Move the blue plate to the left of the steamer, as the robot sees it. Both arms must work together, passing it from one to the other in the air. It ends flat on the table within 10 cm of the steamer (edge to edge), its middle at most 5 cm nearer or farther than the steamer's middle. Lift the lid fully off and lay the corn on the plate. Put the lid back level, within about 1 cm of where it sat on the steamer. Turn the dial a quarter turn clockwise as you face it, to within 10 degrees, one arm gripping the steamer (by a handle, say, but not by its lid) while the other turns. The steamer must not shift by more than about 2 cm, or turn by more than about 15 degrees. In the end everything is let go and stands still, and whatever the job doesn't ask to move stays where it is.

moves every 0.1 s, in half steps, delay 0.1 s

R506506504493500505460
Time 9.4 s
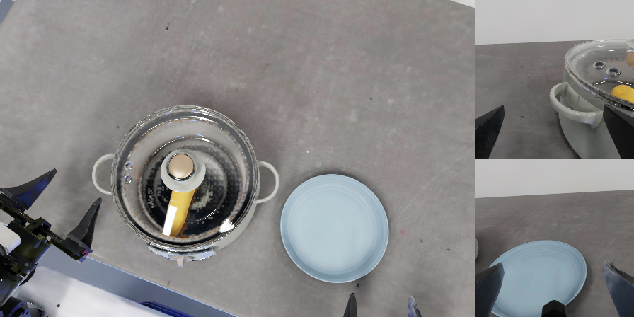C575 R554670241506521598598516491089 L435668284552517583585497447088

R512510511486498509460
R519512519478496516460
R523512524473494520475
R525514527471494521487
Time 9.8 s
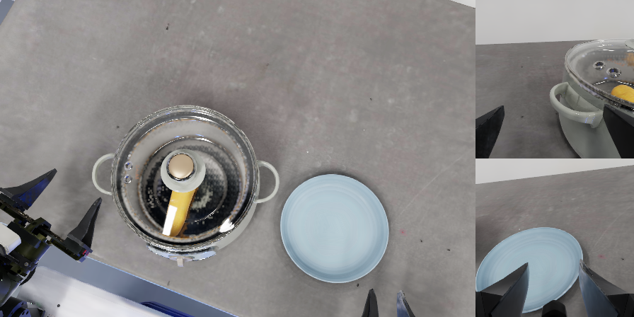C575 R557674244503535594597523488038 L435668284552517583585497447088

R527516529469492520500
R530522532469492520500
R530528532468492522500
R525532529466494523500
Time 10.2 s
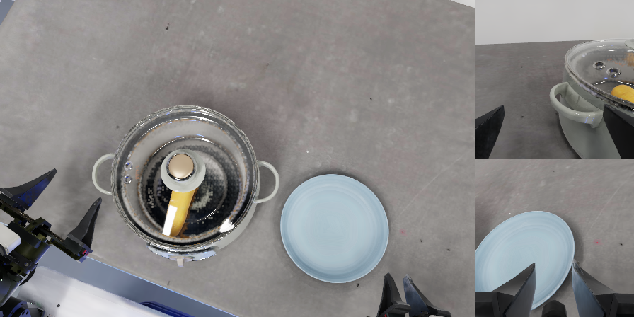C575 R563678249494555584593534484030 L435668284552517583585497447088

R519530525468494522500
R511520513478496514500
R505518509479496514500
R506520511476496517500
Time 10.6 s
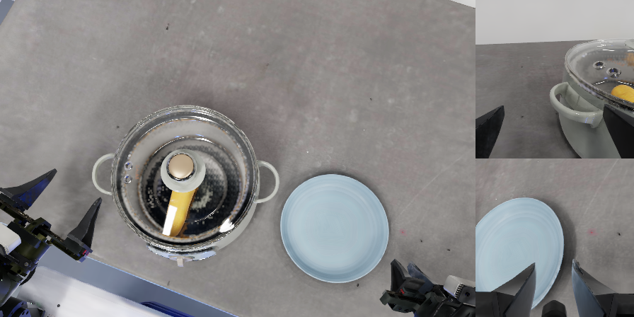C575 R567683254486567573589541480030 L435668284552517583585497447088

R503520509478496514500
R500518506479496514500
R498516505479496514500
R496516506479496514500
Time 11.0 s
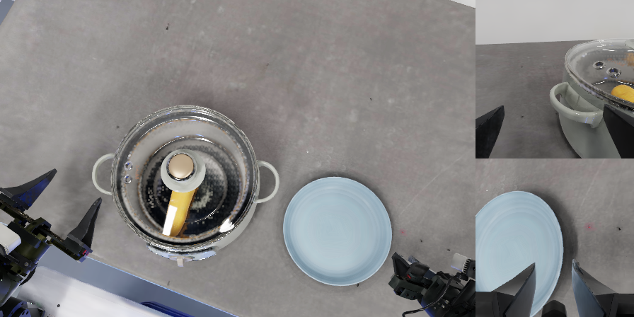C575 R569686256478576561585546475030 L435668284552517583585497447088

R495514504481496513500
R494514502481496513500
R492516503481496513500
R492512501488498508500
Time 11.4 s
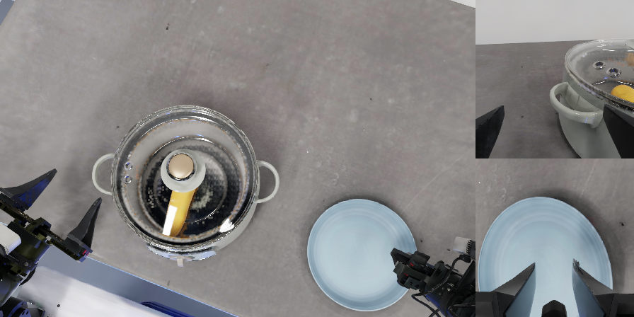C575 R568688258471581551582549470030 L435668284552517583585497447088

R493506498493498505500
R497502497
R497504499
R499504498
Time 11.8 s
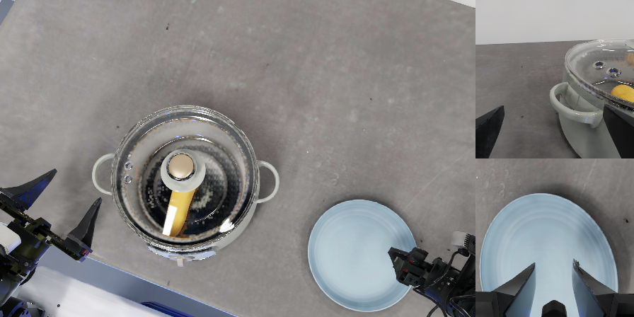C575 R568689258468582548581550469030 L435668284552517583585497447088

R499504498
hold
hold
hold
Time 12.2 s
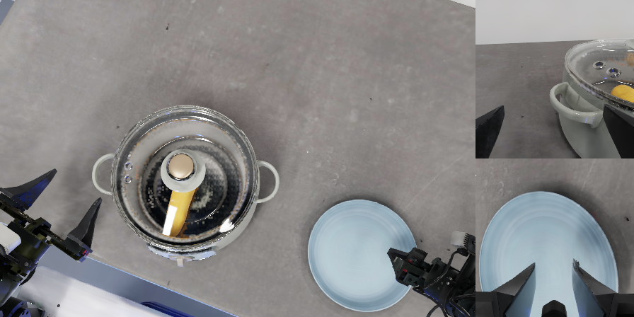C575 R567689257468582548581550469030 L435668284552517583585497447088

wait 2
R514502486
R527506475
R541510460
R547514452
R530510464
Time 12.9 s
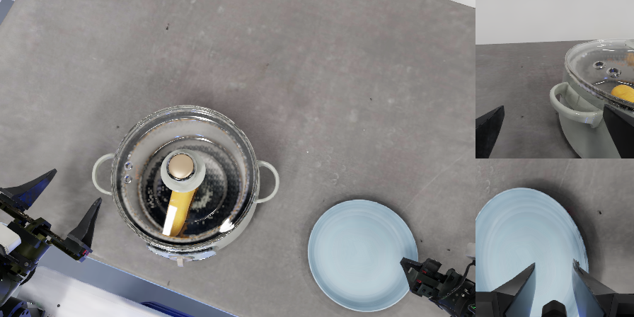C575 R574691252469582548581549468030 L435668284552517583585497447088

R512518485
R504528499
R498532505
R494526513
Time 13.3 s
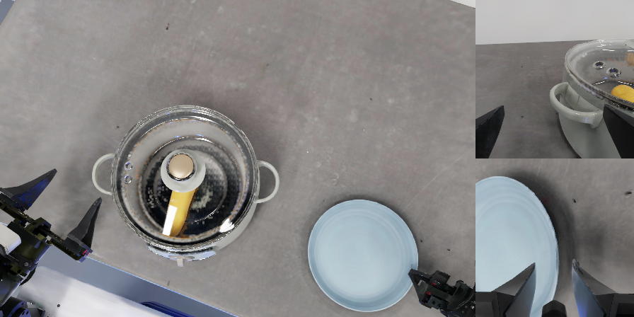C575 R577695249468582547581549469030 L435668284552517583585497447088

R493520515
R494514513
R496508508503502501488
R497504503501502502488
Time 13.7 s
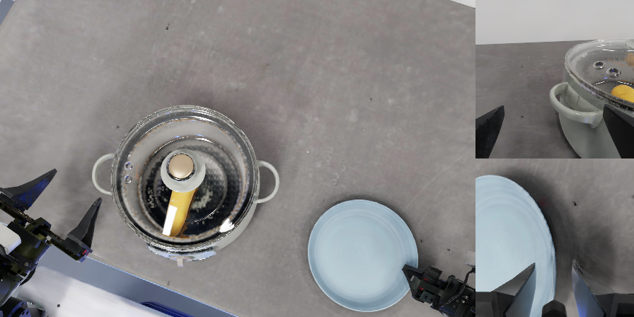C575 R577698251468582548582549470028 L435668284552517583585497447088

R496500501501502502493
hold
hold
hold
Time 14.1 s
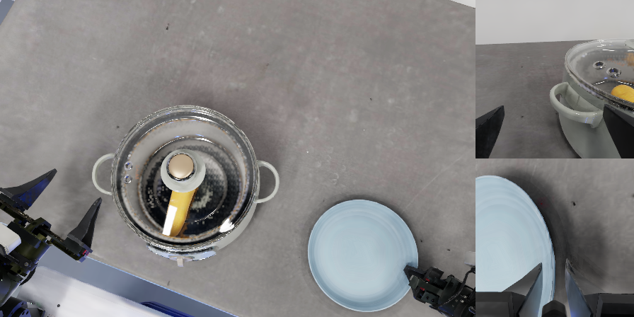C575 R577699251468582548581550469019 L435668284552517583585497447088

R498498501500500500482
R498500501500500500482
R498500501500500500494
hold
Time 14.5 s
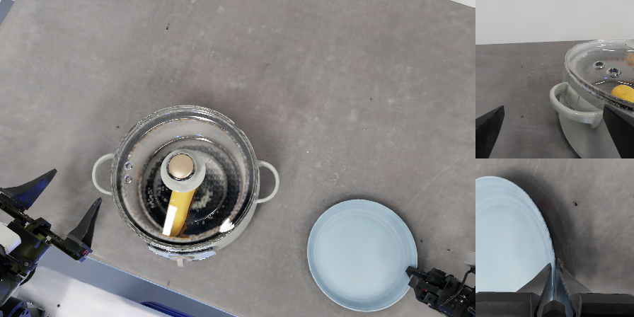C575 R576699251468582548581550469003 L435668284552517583585497447088

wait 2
R502478499
R500458500
R500424500
R499404496
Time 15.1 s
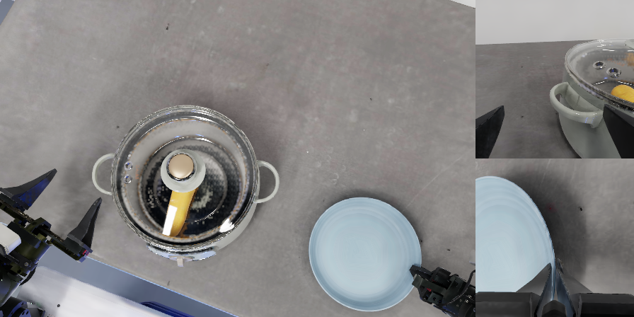C575 R576695251469582548581549469003 L435668284552517583585497447088

R496414495
R495438491
R495470493
R499488496
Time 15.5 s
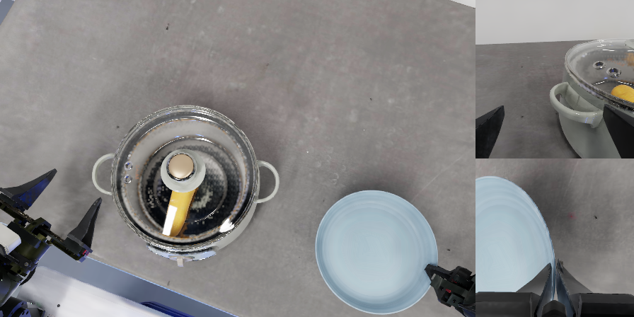C575 R576678252469582548581550469003 L435668284552517583585497447088

hold
hold
hold
hold
hold
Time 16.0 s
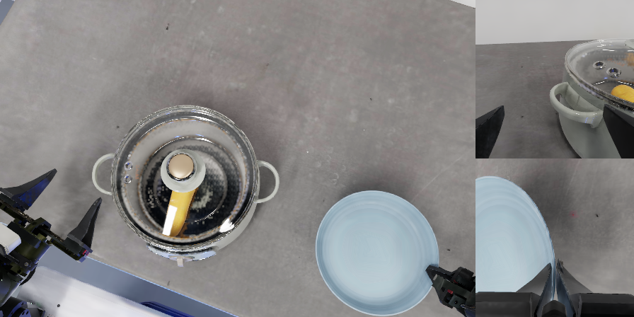C575 R576678251468582548581550469003 L435668284552517583585497447088

hold
hold
R489482504 L498478501
R479462507 L494454502
R460434514 L508442504489502500460
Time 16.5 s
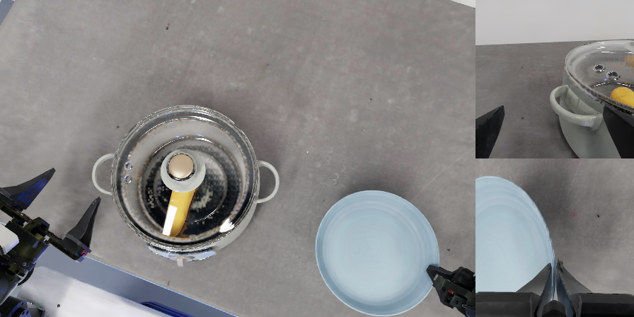C575 R575676252468582548581550469003 L434665285552517584585497448088

R447418519 L522444503477504502460
R445424518 L530460502471504502461
R448440514 L527476503469500502480
R455452512 L524486502471500502492
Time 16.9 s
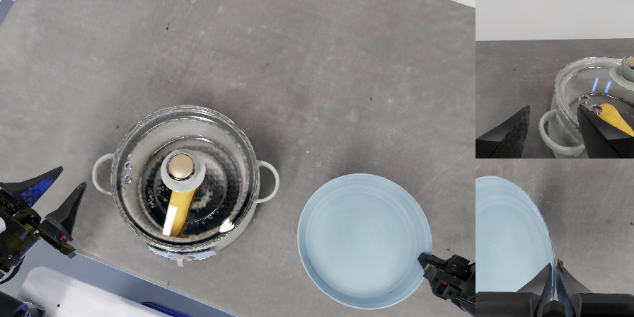C575 R566661256467581549582550472003 L439654285555528579583491446039

R453456517 L524484502473498501500
R448458521 L529484503471500502500
R448460521 L527484503471500502500
R446464521 L526484501471500502500
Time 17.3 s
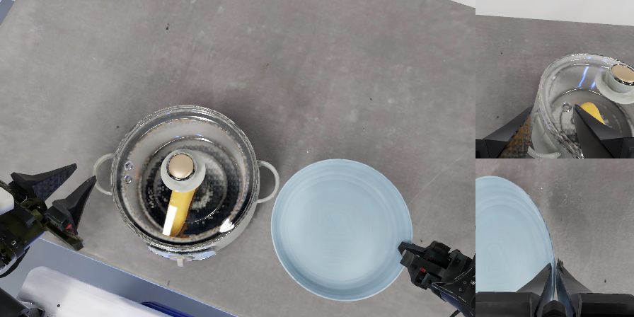C575 R555652259467581548581550471003 L444650286555542572583481447035

R444470522 L527484499471500502500
R445472524 L527486499473500503500
R444476526 L528486501472500504500
R440482530 L528484501471500502500
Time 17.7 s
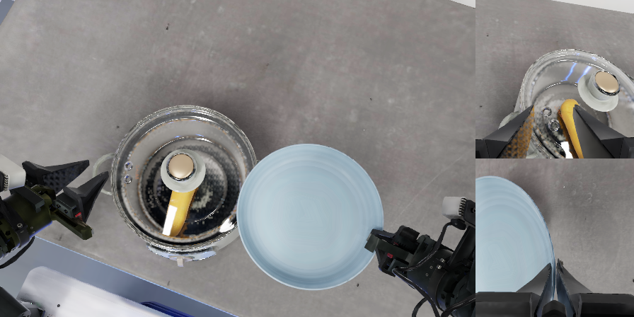C575 R543646263466582547581550471003 L450646286556555562582473450035

R441484532 L527484499471502502500
R442486533502506499498 L530486496471504502500
R438490535504506499498 L533484497471504502500
R440492534503506497498 L530486496471504502500
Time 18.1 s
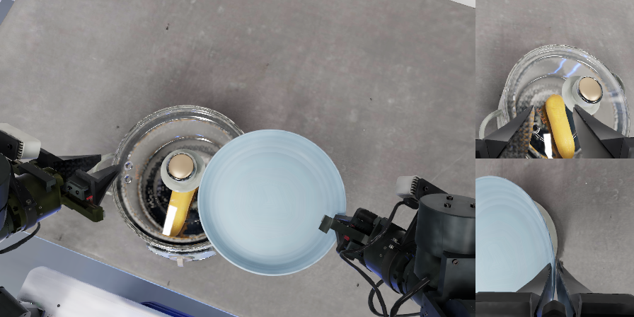C575 R530643268466582546581550471003 L456641287556566551582465455035

R447492531503506497498 L537480495466504501500
R458494530504506499498 L541480496463504503500
R476496521504506499498 L528488496473502501500
R493496515504506499498 L521494495477502502500
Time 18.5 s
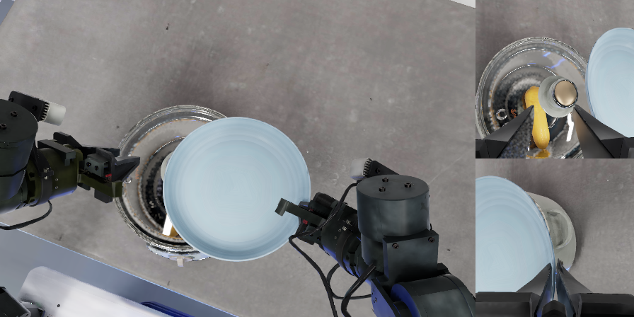C575 R520643272466582545581550470003 L463637287556575536582457461035

R501494510505504496498 L523490494478502504500
R503496509505504496498 L524490496480502503500
R503496509 L518494496482502502500
R503496509 L514496497485502501500
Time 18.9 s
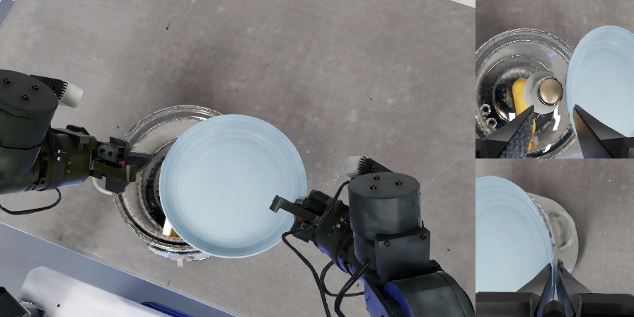C575 R519643272467582546581550469003 L467634287556579526582453466035

R503496508 L514498497485502501500
R502496506 L514498497488502502500
R501498504 L512498498488502502500
L512496498488502502500
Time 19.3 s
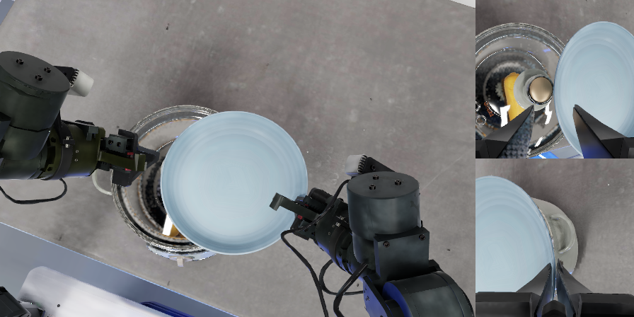C575 R519642273468582548581549469003 L470633287556581520581451469035

L508500497490502501500
L503504497
L501506497
L503504501
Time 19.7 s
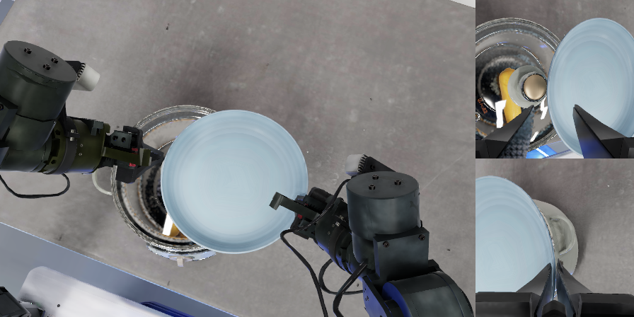C575 R519642273468582548581549469003 L471632287556581516581450470035

L501504502
L500504500
L500504500
hold
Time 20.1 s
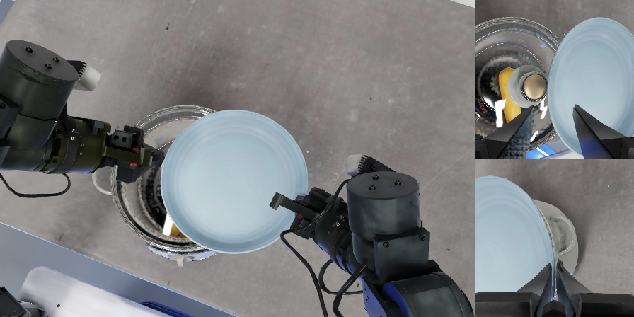C575 R519642273468582548581549469003 L471632287556582515581450471035

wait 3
L504508501502500499495
L510516503502500499495
L516524509
L519526510
L513518508
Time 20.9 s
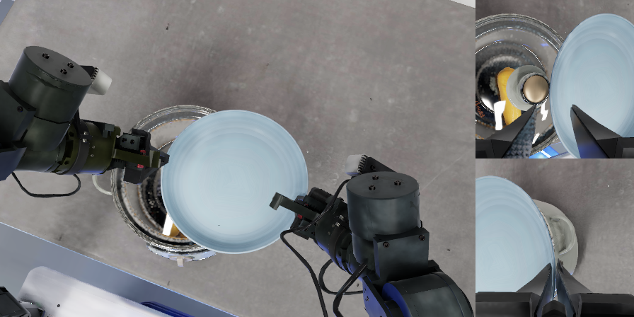C575 R519642273468582548581549469003 L473637287556582514581450470031

L512514511
L512516509
L512516509
L510512509
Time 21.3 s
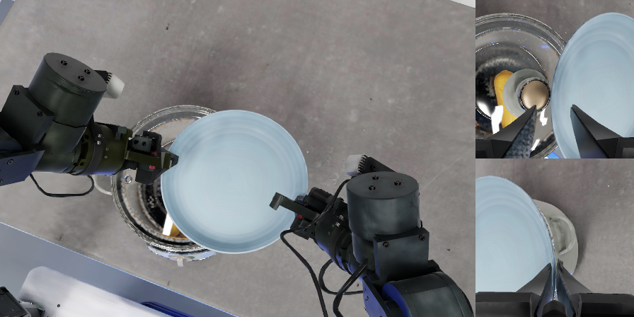C575 R519642273468582548581549469003 L475640288556582514581449470031

L507510508
L506510506
L508510506
L509510507
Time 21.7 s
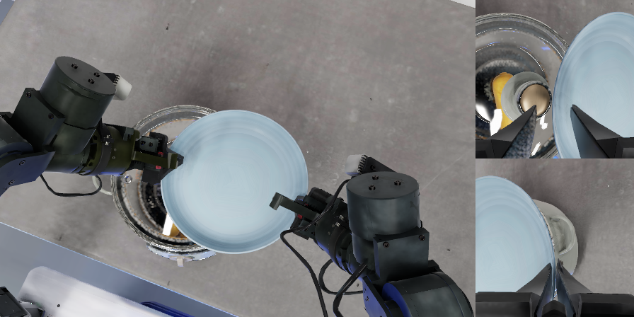C575 R519642273468582548581549469003 L477643288556582514581449470031

L505506507501498502469
L502502506501498502469
L499500504503498501484
hold
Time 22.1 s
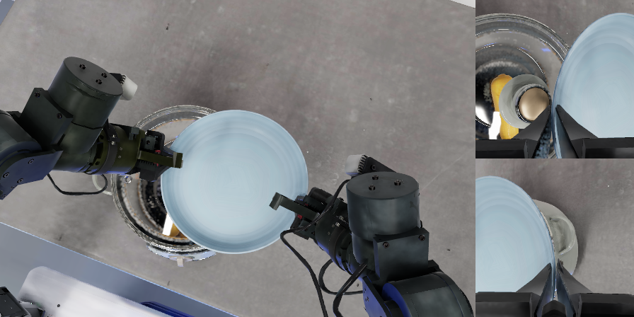C575 R519642273469582548581549469003 L478644289556582514581450470004

hold
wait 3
L499500504
hold
hold
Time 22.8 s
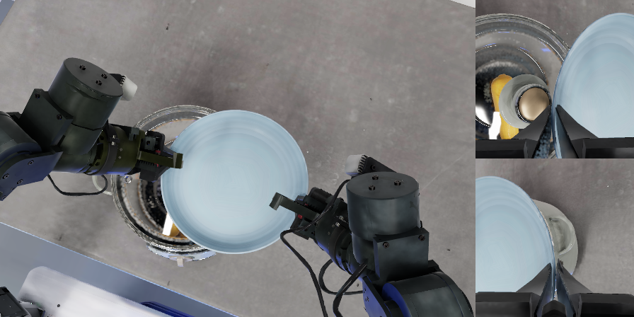C575 R520642273469582548581549469003 L478644289556582514581450470004

hold
hold
R500500500499498503528
R500500500499498503528
R500500500500500500519
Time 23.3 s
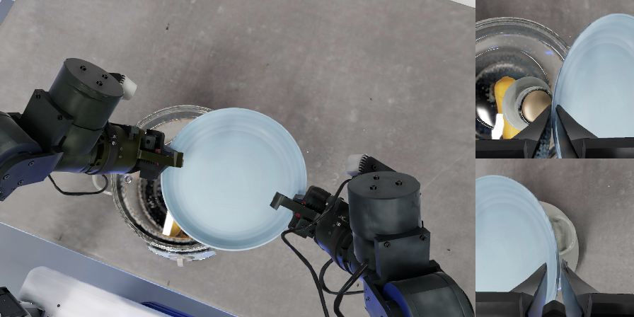C575 R519642273467581548581550470019 L477644290554583517583452470004

R502504499 L507496491494504494497
R502504499 L507494491495504493497
R504502501 L506496492
L502498495
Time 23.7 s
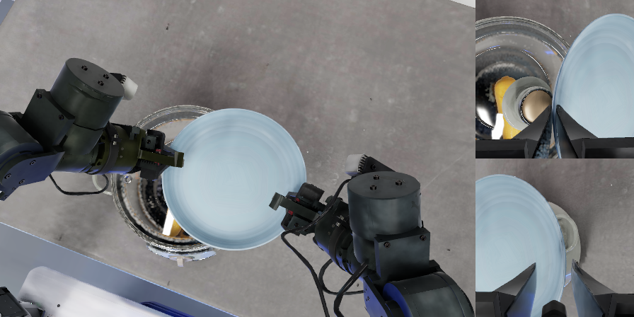C575 R519642273467581548581551470029 L478644289555582516582451470004

R507488491
R511476483
R516466479
R515466478
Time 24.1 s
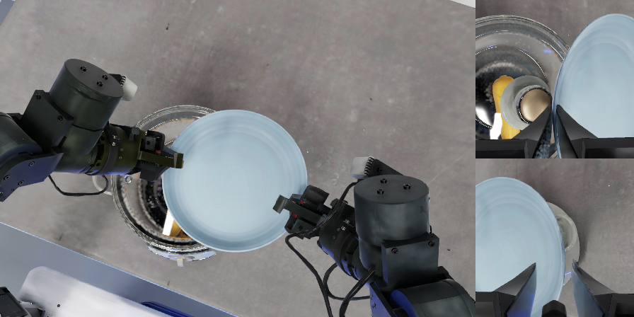C575 R520639272468581549581551469029 L478644289555582515581450470004

R502482487499498496500 L477500508500498500497
R488496496500496494500 L457500515
R479504501501494491500 L437500520501496502497
R479506505502496489500 L430502518
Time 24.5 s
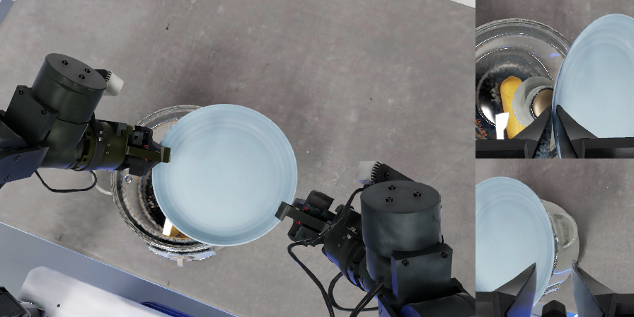C575 R520635270469582549582549471029 L473644291556581517582450472004

R477504508502496489500 L428502519499500503497
R486502507502498493500 L455502510
R485502505502498493500 L454502508498502501497
R481502507503498490500 L443500512
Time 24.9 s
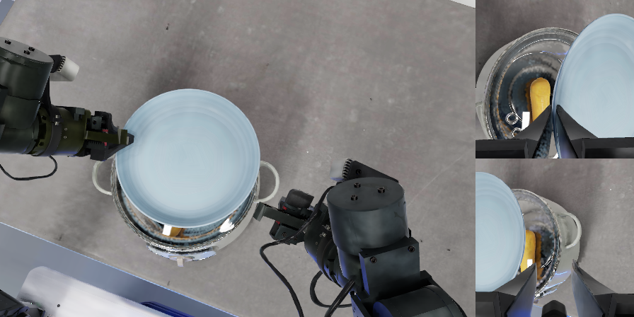C575 R516636271472583549586544474029 L461644296555582518583450474004

R475504509503498490500 L428502517500498500497
R486504507502500493500 L456502507
R484504508504498492540 L458500507
R479504507504498492540 L445500511500502500497
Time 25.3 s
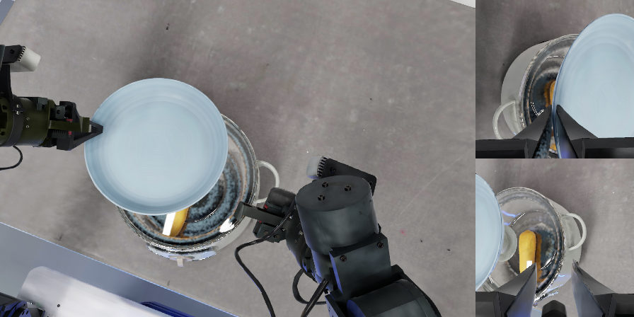C575 R512637272476583550589540476037 L450644299554582520583450476004

R474506509505496490526 L428502519
R484504508504498492507 L457502509
R484504508504500492500 L460502506497502499497
R478504510504498492500 L446500511
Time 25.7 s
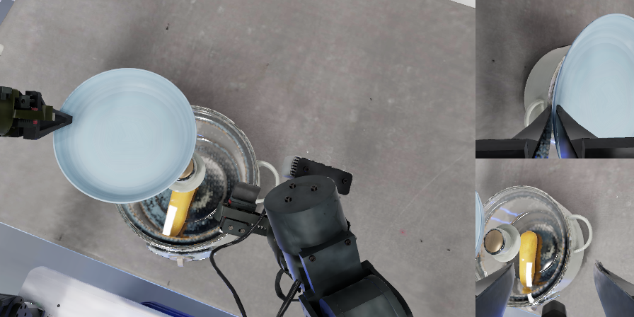C575 R508638273479583551591536479069 L438644303554582521584451478004

R472508510503498490500 L430500518497500499497
R484506508502500493500 L458502508
R484506508504498492500 L462500505497502499497
R478506510503498490500 L448500510
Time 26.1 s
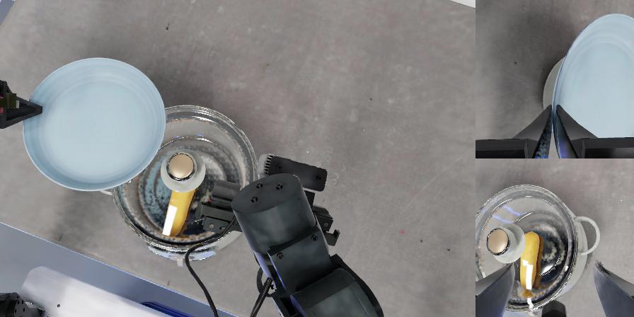C575 R504639274482584552593531481069 L427644307553582522585451480004

R470510511503496490500 L431502516497500499497
R483508506502498493500 L460502506
R486508507504500492500 L463504505499502496497
R478508510505498490500 L451508511498500494497
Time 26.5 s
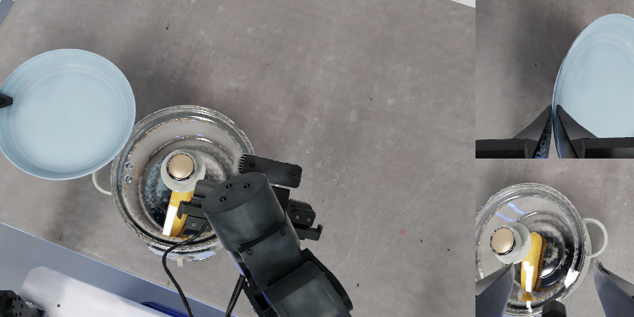C575 R500640275485584553595527484069 L416644310552582523585452481004

R472512510505498490500 L434514517
R484508508502498493500 L462510507
R486506507502498493500 L468516505499500496497
R480508509503498490500 L459526510
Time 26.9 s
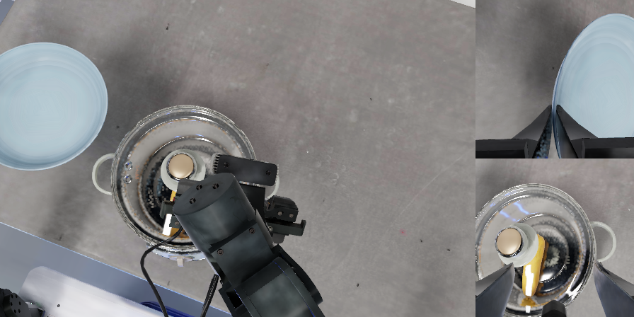C575 R496642277488583554596523486069 L406646314551582524586451483004

R475514507502498489500 L445536518499496496497
R485510505501498491500 L465524510
R487508505503498490500 L477532506
R481510507502498489500 L475550507
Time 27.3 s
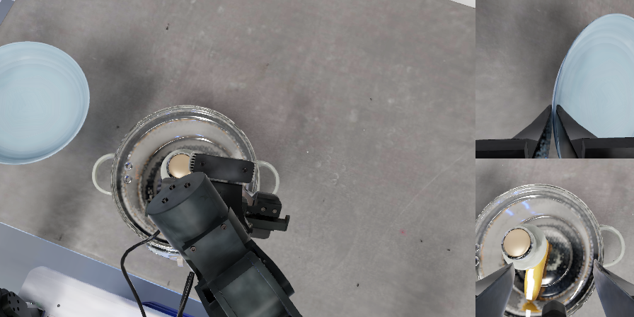C575 R492643278492582556598518488069 L397652316551582526586451485004

R475514507502496489500 L470566511
R487512505501498491500 L481540507
R487510505503498490500 L494542502
R481508507502498489500 L499560498
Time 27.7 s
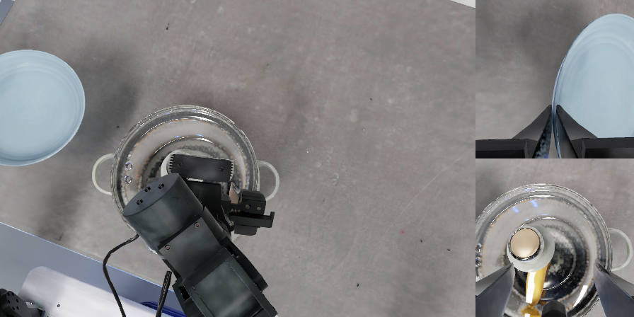C575 R488644279495582557599513490069 L392662318551582525586451485004

R475514507502496489500 L497576499
R487512505501498491500 L498548501
R487510505503498490500 L503546501
R481510507504496488500 L504560499
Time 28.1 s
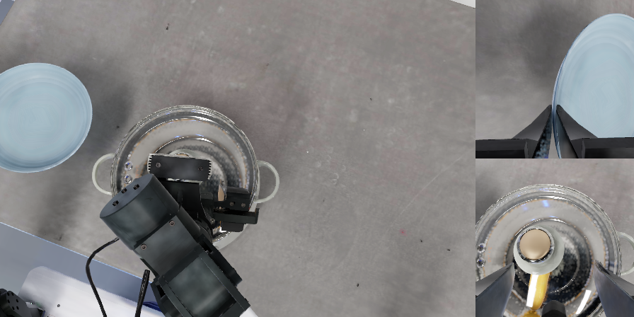C575 R484646280498581559599509492069 L391673318552582525586451485004

R475514507502496487500 L505576496
R485512505501498491500 L504550499
R492510503501498491500 L504542501
R493506505502498493500 L506546498
